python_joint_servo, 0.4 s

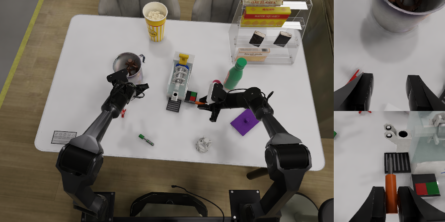R joints 5 112 -78 59 54 -102, 402 -91 128, 16 75 -65, 98 -21 0, 11. L joints -19 109 -84 16 49 -54, 427 204 135, 43 7 -90, 40 -91 12, 34. Camera 13 40 978, 38 1 -92, 6 -100 1
right.servo_j([0.086, 1.962, -1.360, 1.036, 0.934, -1.783])
right.gripper.move(0.011)
left.servo_j([-0.327, 1.900, -1.461, 0.282, 0.862, -0.948])
left.gripper.move(0.034)

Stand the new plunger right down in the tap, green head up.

right.gripper.move(0.000)
left.servo_j([-0.407, 1.867, -1.261, 0.070, 1.085, -1.347])
